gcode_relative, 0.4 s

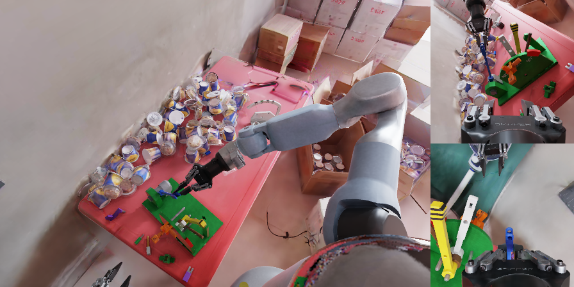R 445 -147 189, 43 83 -36, 75 -10 66, 12. L 410 101 198, 29 -81 -50, -62 24 -75, 46. Camera 149 61 906, 34 -50 -80, -82 -57 0

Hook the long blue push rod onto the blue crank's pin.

T1 G91 G1 X-15.9 Y1.6 Z-19.2 A-1.0 B-11.5 C-0.1 S0.0
T2 G91 G1 X0.0 Y0.0 Z0.0 A0.0 B0.0 C0.0 S46.8
